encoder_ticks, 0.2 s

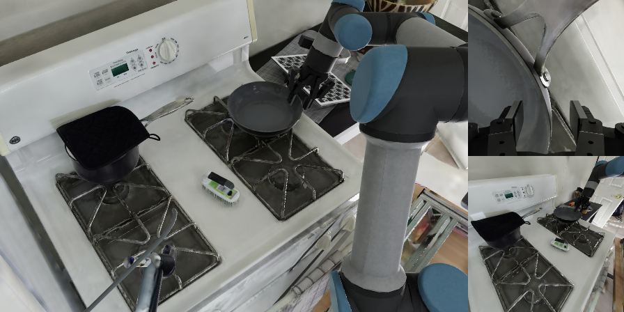R joints -218 -63 85 -94 -70 -11, 592 -178 76, -2 45 -89, -50 -78 -38, 40. Camera -31 521 921, 52 -39 -76, -60 -80 1
-427,1326,3015,982,1255,1925,40

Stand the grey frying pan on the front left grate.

-427,1326,3015,982,1255,1925,0
